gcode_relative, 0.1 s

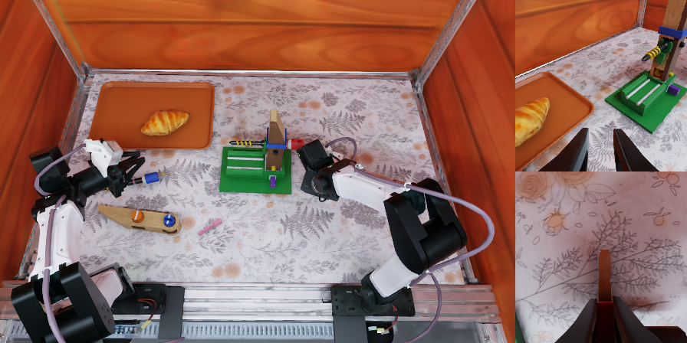R 311 -197 35, 40 -12 -91, -33 -95 -2, 13. L 288 269 211, 65 -72 -25, -74 -67 0, 16. Camera -146 5 957, 48 -2 -88, 0 -100 3

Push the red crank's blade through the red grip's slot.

T1 G91 G1 X-0.4 Y-0.3 Z0.0 A0.0 B0.1 C0.2 S0.0
T2 G91 G1 X0.0 Y0.0 Z0.0 A0.0 B0.0 C0.0 S16.1
